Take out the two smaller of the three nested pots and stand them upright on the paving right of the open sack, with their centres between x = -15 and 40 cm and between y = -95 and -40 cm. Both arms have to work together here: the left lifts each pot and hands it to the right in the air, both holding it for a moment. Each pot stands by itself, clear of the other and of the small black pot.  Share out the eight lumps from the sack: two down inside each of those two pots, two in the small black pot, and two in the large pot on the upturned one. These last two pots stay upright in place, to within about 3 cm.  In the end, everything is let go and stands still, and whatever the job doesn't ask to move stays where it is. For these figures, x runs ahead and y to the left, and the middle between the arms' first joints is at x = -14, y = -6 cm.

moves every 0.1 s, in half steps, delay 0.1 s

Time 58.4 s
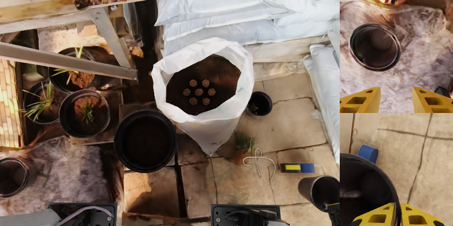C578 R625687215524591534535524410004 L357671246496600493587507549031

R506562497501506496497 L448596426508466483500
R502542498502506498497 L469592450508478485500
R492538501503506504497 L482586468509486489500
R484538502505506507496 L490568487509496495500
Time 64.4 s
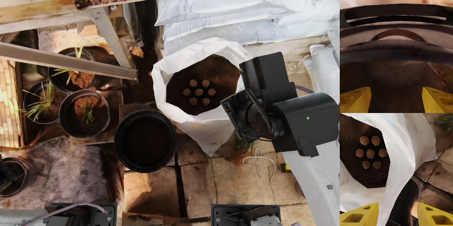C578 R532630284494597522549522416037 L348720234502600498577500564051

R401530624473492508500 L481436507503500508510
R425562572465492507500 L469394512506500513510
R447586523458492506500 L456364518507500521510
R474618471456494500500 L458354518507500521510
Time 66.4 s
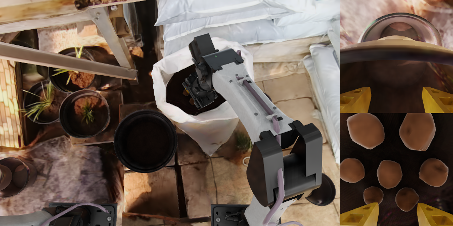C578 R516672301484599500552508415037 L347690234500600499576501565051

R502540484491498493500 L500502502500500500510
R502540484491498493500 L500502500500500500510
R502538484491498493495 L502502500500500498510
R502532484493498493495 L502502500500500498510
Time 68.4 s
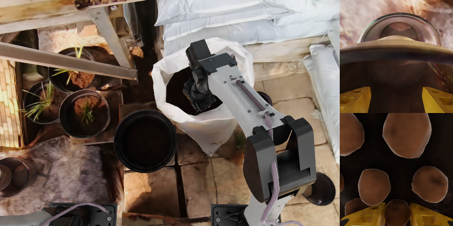C578 R516677299488599496553504415019 L348690234502600498577500564051

R495468511504500503493 L602496509499510496510
R491430523511500505493 L629490515500514500510
R488392534517500508493 L646490519502514502510
R484342545523500509490 L643502515500514500510
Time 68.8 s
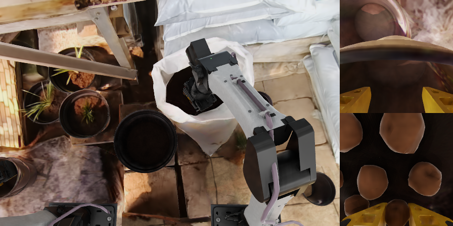C578 R516673299488599496553503415019 L369689236504600497583499556051

R484308545526500511490 L631514513500510500510
R496294533528502510490 L606548496495504493510
R510298515526504511490 L592576482492498487510
R554330481517510506490 L563612475490494485510
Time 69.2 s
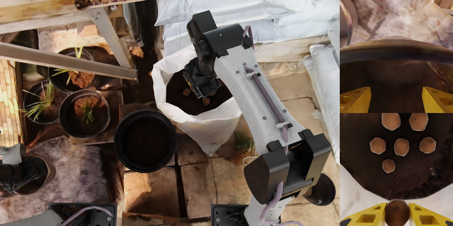C578 R515647302487599500553507415019 L387694238503600496587499549051

R590358460515516504490 L553638471487494481510
R630378463521524503490 L532630480492496489510
R648386474529526502490 L515608492499498496510
R658402477530528498490 L501574504504498503510
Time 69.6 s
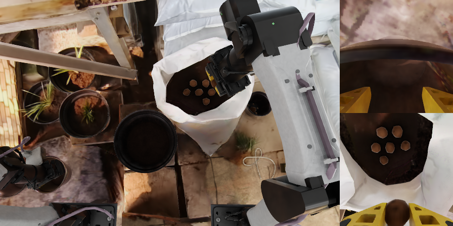C578 R530631298486599507544512411019 L390713237506600494586498551051

R661418479527530494490 L499554504504498503510
R658450489517534492490 L504538499502498500510
R655474500507540489490 L510534497500498498509
R640518520493544491490 L508524499500498498510
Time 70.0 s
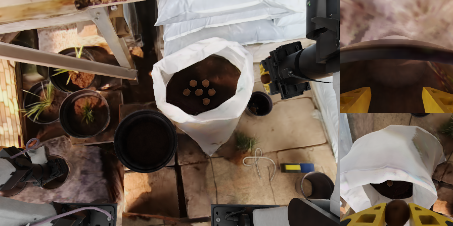C578 R559621297492598520522521405019 L388722239501600497586500551051

R629550542485548492490 L502514502502498500510
R607596546473546495490 L500508502502498500510
R592620542466544499490 L502508500502498500510
R559632504464532499490 L504508499502498498510
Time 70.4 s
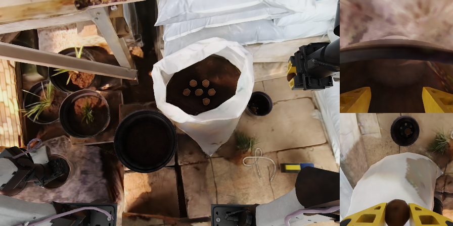C578 R576634303497600508503508400019 L387723239501600498586500551051

R535636471464524501490 L506508497500498498510
R515640458474514499490 L507504495500498498510
R510650468484510500490 L507500495500498498510
R509658479490508499490 L507492495502498500495
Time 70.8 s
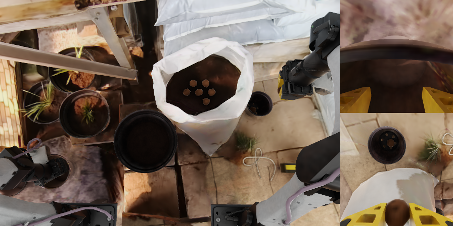C578 R580663301497600491494491401019 L387723239500600498586501551051

R510658485494508499490 L506484497502500500495
R511648492498508498490 L506474497
R512636496500506498490 L504466499504500501500
R515608504504506497490 L502460500504500503505
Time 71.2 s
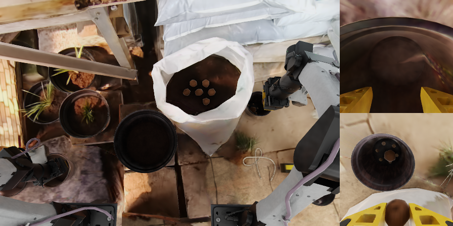C578 R580687301497600492494492401019 L387721240499600499586501551048

R515588506504506497490 L502458500504498501505
R515566506504506497490 L498452502504498503500
R515556504502506498490 L497448504
R514546500502506498490 L499432520507500505500
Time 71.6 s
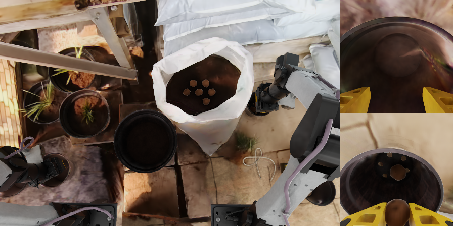C578 R581703303498600496493496400019 L386714240498600500586502551052

R514540498502506498490 L500418534509500507500
R514524500502506498490 L534430540506500503500
R514510502502506498490 L562448540502496498500
R514502502502506500490 L566470526497494494500
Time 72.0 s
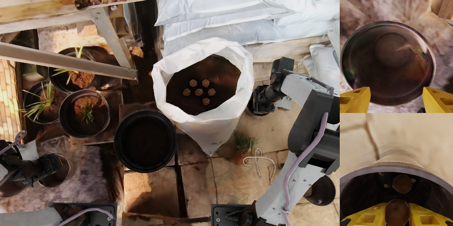C578 R581709304499600498493498400019 L392701245498600500588502548052

R514500500500506500490 L554482513495490495500
R512500498 L529490504499490496500
R512500498 L514494500500492498500
R510500501 L506496497502494500500
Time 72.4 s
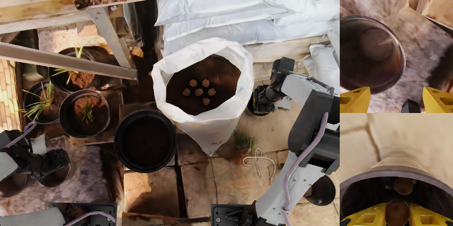C578 R582709304499600498493498400019 L398699247500600498587501550052

R510500501 L506496497
R510500503 L506498497
R507496505 L507498495
R505494507 L507500493
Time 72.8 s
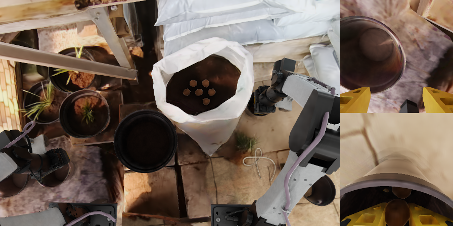C578 R583709304499600497491497400019 L398699247500600498586501551052

R503494508 L506500497
R501496508 L504500499
R501498504
hold
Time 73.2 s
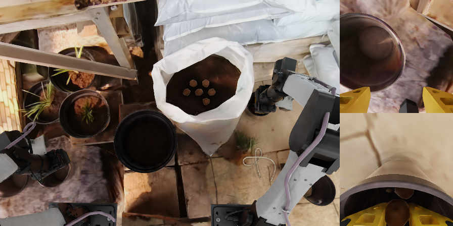C578 R583709305499600499490498400019 L398699246500600498586501551052

hold
hold
R501488504502500498514
R501476508504500497508
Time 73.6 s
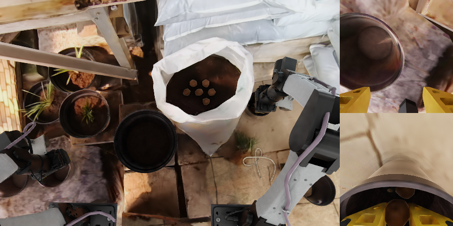C578 R583709305499600499490498400022 L398699246500600499586501551052

R504440516508500497500
R508404527514500496500
R511352541519500493516
R515316552525500493516
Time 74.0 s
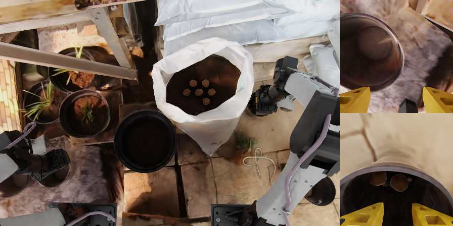C578 R583701304499600496490496401034 L398699246500600499586500551052

R513300551525500493508
R509302539523500493500
R506308527517500494500
R505310524518498496500
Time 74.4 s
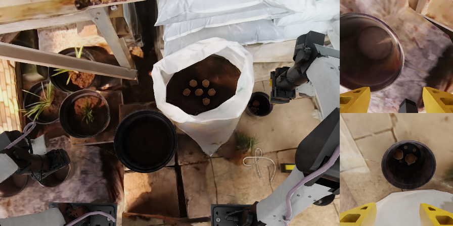C578 R584676309500600501490501401041 L398699246500600499586500551052

R501308520519498493500
R496306515521496493500
R467312478524490495500
R441324447524484495500
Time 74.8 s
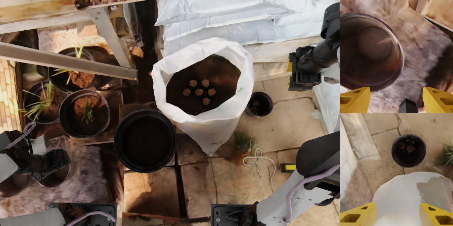C578 R585644310502600506490506401041 L398699246500600499586500551052

R403346438526472497500
R379358453534464498500
R354398465529458502500
R338440465517456506500
